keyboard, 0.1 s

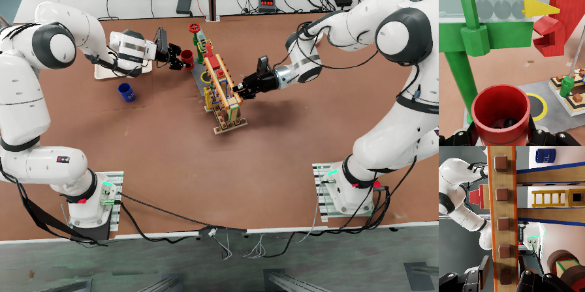R 57 819 581, -94 1 -34, 2 100 -3, 41. L -164 946 862, 86 49 13, 14 2 -99, 61. Camera 1030, -1 92 39, 100 1 0

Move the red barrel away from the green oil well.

R> x1 L> a14 r3 w3 x40
